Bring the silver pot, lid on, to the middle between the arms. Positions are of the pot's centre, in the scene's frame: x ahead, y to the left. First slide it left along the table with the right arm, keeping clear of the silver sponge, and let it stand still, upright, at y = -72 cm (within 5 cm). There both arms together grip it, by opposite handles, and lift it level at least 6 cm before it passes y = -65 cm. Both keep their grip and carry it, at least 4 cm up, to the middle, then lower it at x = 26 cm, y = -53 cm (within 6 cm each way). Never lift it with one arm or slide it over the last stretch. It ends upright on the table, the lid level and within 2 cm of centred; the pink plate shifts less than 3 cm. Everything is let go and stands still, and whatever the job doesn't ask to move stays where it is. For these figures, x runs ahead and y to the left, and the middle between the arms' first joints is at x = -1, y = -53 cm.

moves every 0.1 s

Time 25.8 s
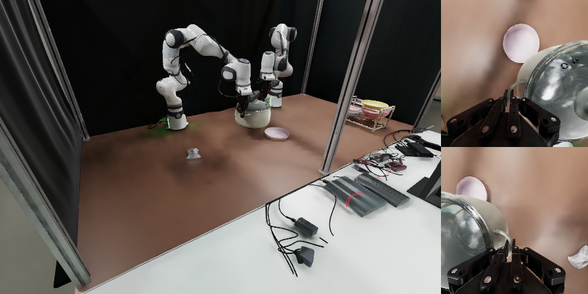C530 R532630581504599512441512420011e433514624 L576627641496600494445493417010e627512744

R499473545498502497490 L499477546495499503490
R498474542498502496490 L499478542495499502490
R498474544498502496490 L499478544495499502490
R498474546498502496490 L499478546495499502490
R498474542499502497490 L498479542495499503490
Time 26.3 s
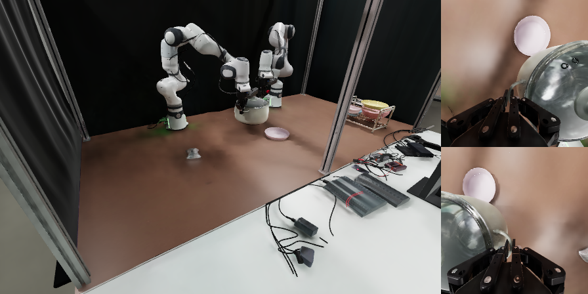C530 R532629597504599510442511420011e429512629 L576627658496600495446493416010e627509758

R498478543499502496490 L499484543495499503490
R499483544499502496490 L500489544494499503490
R499485538500502496490 L500491538494499502490
R499497532500502496490 L500503532494499502490
R500507525500502496490 L500512525494499502490
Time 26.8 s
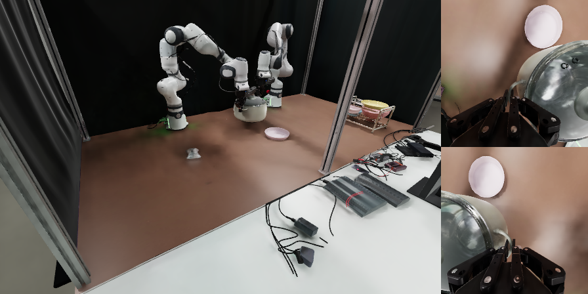C530 R532633611504599510442510419011e427511633 L576630672496600494445493417010e627509770

R500510517500502496490 L500515517495499503490
R501518510501503497490 L499522511496498503490
R502521504501503497490 L500524506496498503490
R502516499501503498490 L500519501497497502490
R502513497 L499517499497497502490
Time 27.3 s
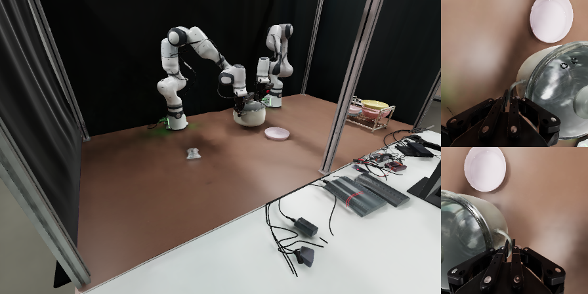C530 R531644617506599510442511419011e431512632 L576642677494600492444490418010e626509768

R503509495 L499514498498497502490
R503502493 L500507496497497501490
R504500492 L500505496497497501490
R505498492 L501504495497497500490
R505494491499502498490 L501501495496497500490
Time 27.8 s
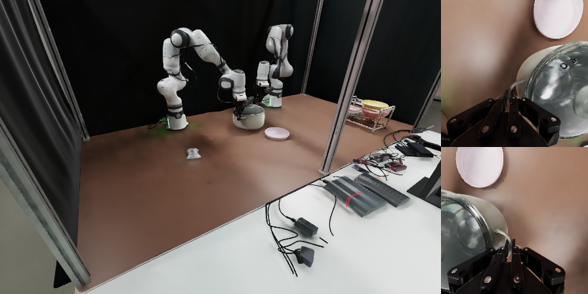C530 R531652618505599511441512420011e435514630 L576649678493600493444491418010e625509762

R505494491 L501500495496497500490
R505493491 L501500495496497500490
R505491491 L501498495496497500490
R505492491 L501497495497497500490
R505493491 L500499495497497500490
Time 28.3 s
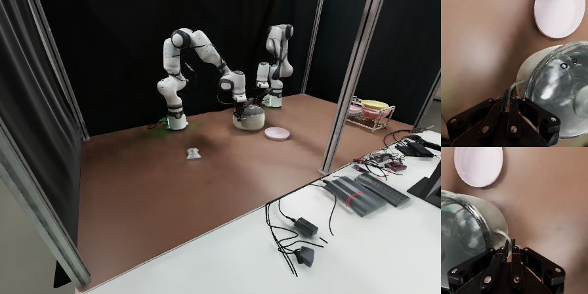C530 R531653618506599511441512420011e436514629 L576651678494600492444490418010e625509760

R505495491 L500500495497497500490
R504496491 L500501495497497501490
R504498491 L500501495498497501490
R504499492 L500502495498497501490
R504499492 L500501495498497501490
